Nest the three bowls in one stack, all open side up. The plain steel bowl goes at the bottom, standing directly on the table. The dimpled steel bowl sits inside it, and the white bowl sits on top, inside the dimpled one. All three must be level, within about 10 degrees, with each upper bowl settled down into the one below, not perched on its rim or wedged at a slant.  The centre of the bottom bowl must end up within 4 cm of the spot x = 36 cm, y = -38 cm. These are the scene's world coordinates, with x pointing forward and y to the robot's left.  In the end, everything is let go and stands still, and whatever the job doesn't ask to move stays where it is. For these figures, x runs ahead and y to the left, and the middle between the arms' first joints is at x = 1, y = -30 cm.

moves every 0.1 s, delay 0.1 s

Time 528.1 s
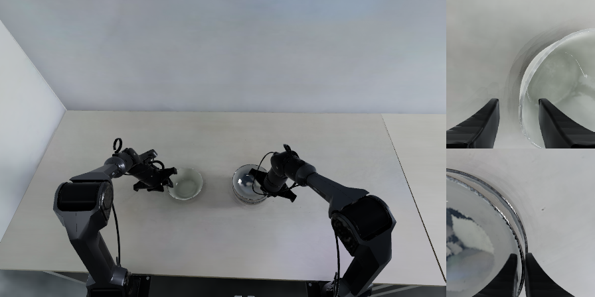C556 R534714348492600504582509444006 L446722358537593507590463522033

R500500500500500500522 L500500500500500500467
R500500500500500500522 L500500500500500500467
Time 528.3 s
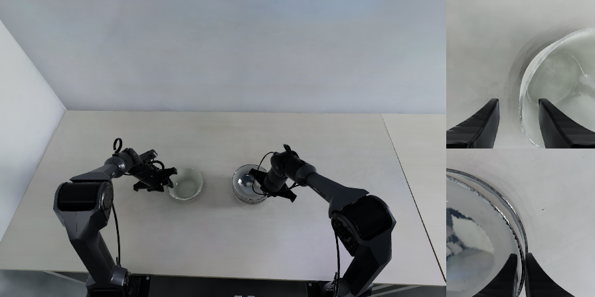C556 R534714348492600504582509444009 L446722358537593507590463522026

R500500500500500500514 L500500500500500500482
hold
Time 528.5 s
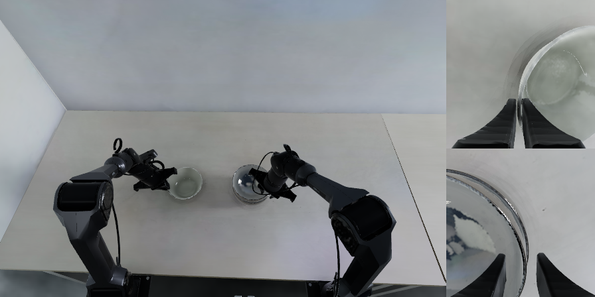C556 R534714348492600505582509444025 L446722358537593507590463522004

hold
hold
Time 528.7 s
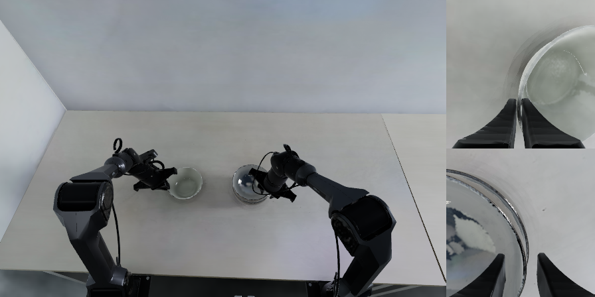C556 R534714348492600505582510444026 L446722358537593507590463522004

hold
R501486498 L502485500
R503472497 L505470500
R511458496501500500508 L514452500501500499497
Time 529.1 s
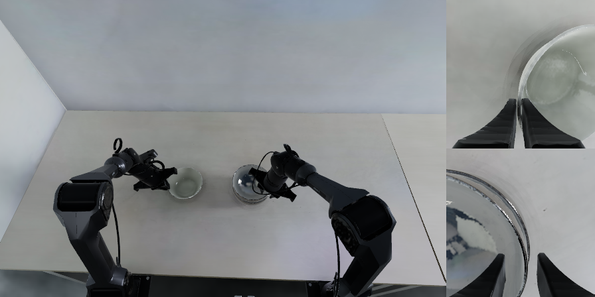C556 R534712348491600505582510444026 L446721358537593507590463522004

R519450493501500500508 L523439500
R529461492501500499512 L531445499
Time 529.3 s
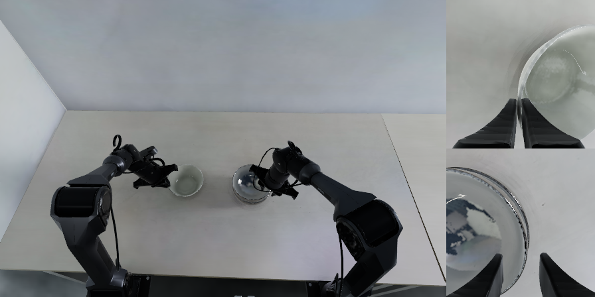C556 R535705347491599506582511444031 L448714358537593507590462522004

R536474491500500499508 L534457498501501499497
R540484491 L536465498
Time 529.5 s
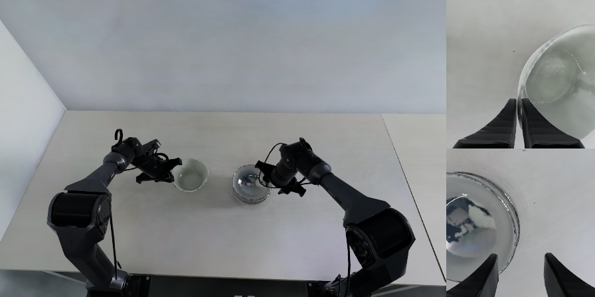C556 R539699346490599507582512444039 L454706358538592508590462522004

R529493492 L523476499
R529497491499499499508 L526480499501501499497
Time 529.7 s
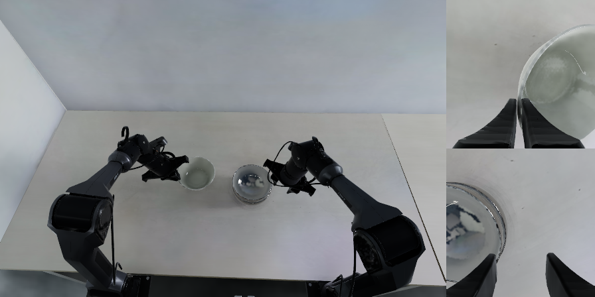C556 R545696346491599507582512444041 L460702358538592507590461522004

R532498490499499500508 L532482499
R539498489 L539482499
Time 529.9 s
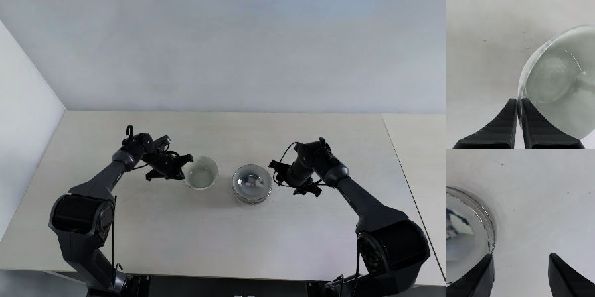C556 R549696345491599507582511444046 L464700358538592507590461522004

R528498492 L529484500
R527498491500499500507 L529488501502500499497
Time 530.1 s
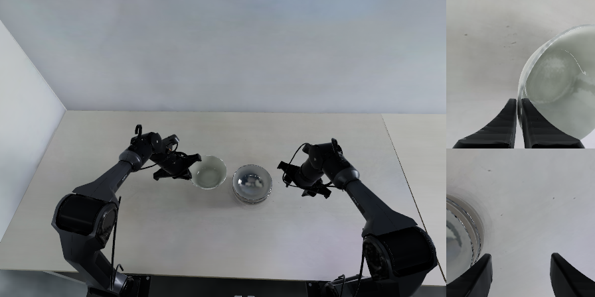C556 R555695343491599507582512444048 L470698357539592507590461521004

R530498490500500500507 L533491501
R537498489 L540492501502501499497
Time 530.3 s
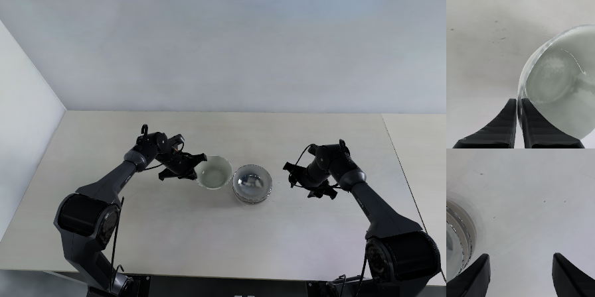C556 R560695342491599507582512444053 L475697356539592506590460521004

R527498491 L529492503
R513499494 L530493505503500499497
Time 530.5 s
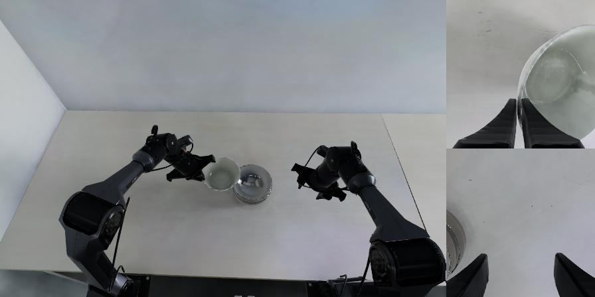C556 R565695341491599508582512444055 L481697355539592505590460520004

R504500495 L534494505503500499497
R502500496 L538495506504500499497
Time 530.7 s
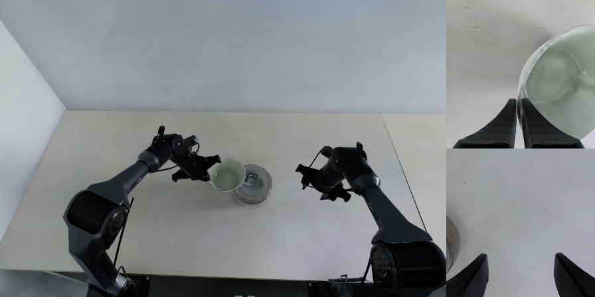C556 R567695341491599508582512444055 L486697354540592505590460520004

R502500496 L530495505504499499497
R502499496 L525495505503499499497
